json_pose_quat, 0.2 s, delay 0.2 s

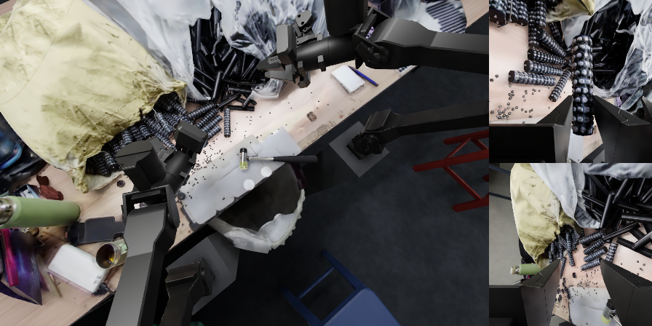R 295 -127 200, 60 64 -48, -11 -53 -84, 41. L 275 106 135, 53 -68 -50, 3 -57 82, 17. Camera 47 123 603, 22 -16 -96, -60 -80 0
{"right": {"position": [0.295, -0.127, 0.200], "rotation": [0.444, -0.837, 0.199, -0.252], "gripper": 0.041}, "left": {"position": [0.275, 0.106, 0.135], "rotation": [0.440, 0.854, 0.142, 0.239], "gripper": 0.017}}

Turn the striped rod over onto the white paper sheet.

{"right": {"position": [0.288, -0.108, 0.193], "rotation": [0.486, -0.814, 0.218, -0.232], "gripper": 0.042}, "left": {"position": [0.271, 0.092, 0.141], "rotation": [0.488, 0.825, 0.167, 0.229], "gripper": 0.000}}
